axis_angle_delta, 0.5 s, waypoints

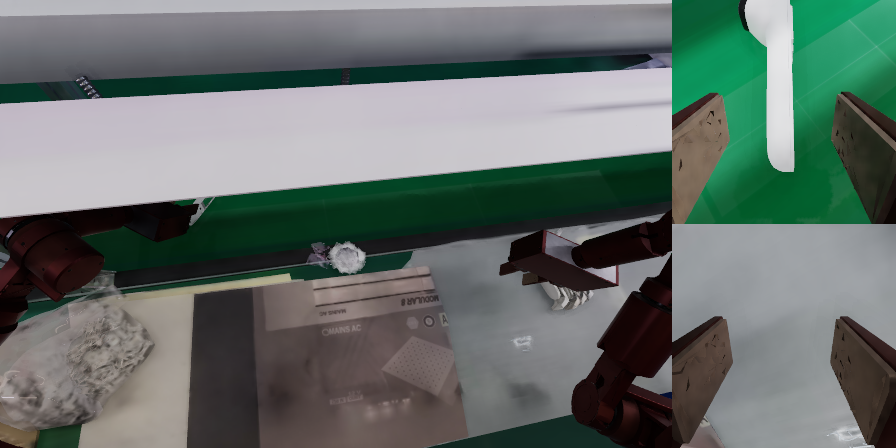R 394 -452 66, 13 11 -98, -46 -87 -16, 44. L 644 199 54, 52 -37 -77, -58 -82 0, 45. Base. Head -10 64. Camera 273 -14 655, 42 -15 -89, -17 -98 8

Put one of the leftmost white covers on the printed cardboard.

right position: -7.2 -9.1 -0.1; rotation: -0.12 0.26 -0.96 33.6; gripper: 4.4
left position: 0.0 0.0 0.0; rotation: 0.76 0.64 0.12 0.1; gripper: 4.5
base: 0.0 0.0 -0.1
